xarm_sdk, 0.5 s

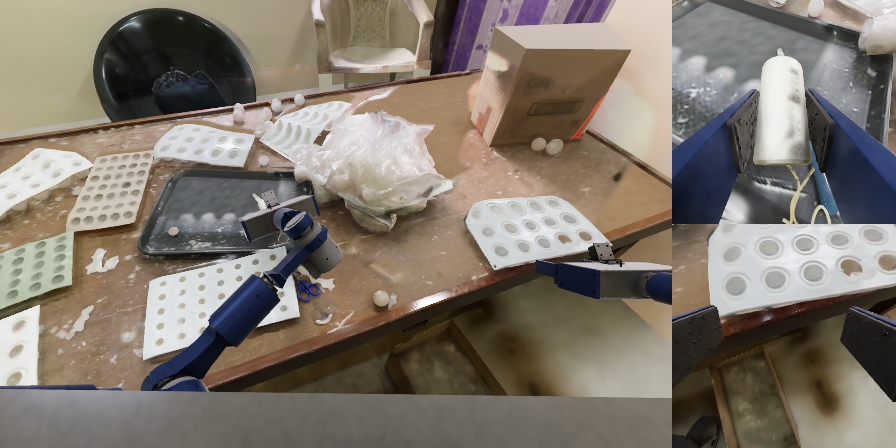R 476 -459 108, 66 2 -75, 2 -100 0, 86. L 653 172 69, 68 36 -65, 47 -88 1, 32. Base. Camera 116 0 657, 65 1 -76, 1 -100 0
right.set_servo_cartesian([476.3, -458.9, 108.2, -179.8, -41.5, 1.2])
right.set_gripper_position(850)
left.set_servo_cartesian([652.9, 172.1, 69.4, 179.4, -49.7, 28.6])
left.set_gripper_position(316)
base.move(0.0, 0.0, 0.0)

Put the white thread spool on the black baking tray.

right.set_servo_cartesian([476.2, -458.8, 108.2, -179.8, -41.4, 1.2])
left.set_servo_cartesian([676.6, 244.7, 41.4, 179.2, -49.8, 40.7])
left.set_gripper_position(208)
